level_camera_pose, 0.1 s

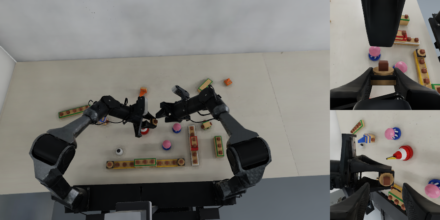R -2 826 326, -74 67 -6, 67 74 -4, 50. L -48 864 317, 75 66 -5, 4 -11 -99, 31. Camera 1013, 1 92 40, 100 -1 0
R499707332426567494567574496050 L488716329575566495504489401031

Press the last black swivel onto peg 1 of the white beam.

R499708331426567493568573495051 L490715330579562497505488401000
